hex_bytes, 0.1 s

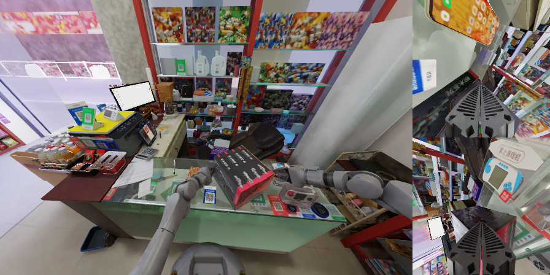R 392 569 437, -47 63 62, 26 77 -58, 0. L 50 657 525, 43 50 75, -30 -70 64, 0. Base. Camera 743, 0 58 81, 100 -1 0

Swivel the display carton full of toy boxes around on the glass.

7DE8247E780481A83BFFF7F681D8368277C382AFFF800800800
